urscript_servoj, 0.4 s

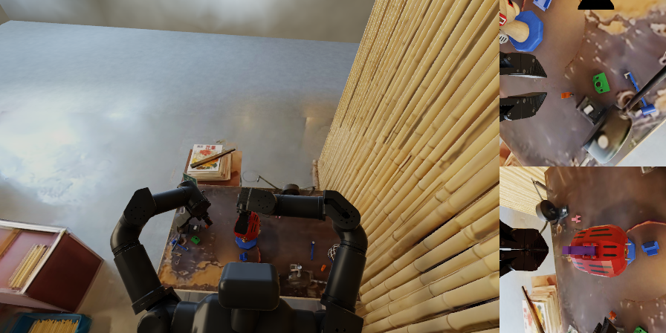R joints -113 -23 108 -105 12 8 80, 515 3 293, 51 -10 -85, 20 98 1, 0. L joints 61 145 45 -92 -79 -50 6, 504 218 122, 17 -18 -97, 78 63 2, 26. Camera -99 -3 1261, 66 1 -75, 5 -100 2
servoj([-1.9807, -0.3991, 1.8864, -1.8338, 0.2093, 0.1408, 1.3977]) # right
rq_move(255) # right
servoj([1.0595, 2.5238, 0.7919, -1.6056, -1.3743, -0.8687, 0.1040]) # left
rq_move(193) # left

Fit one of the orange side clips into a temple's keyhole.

servoj([1.1864, 2.7607, 0.7500, -1.2956, -1.4376, -0.9447, 0.2917]) # left
rq_move(192) # left
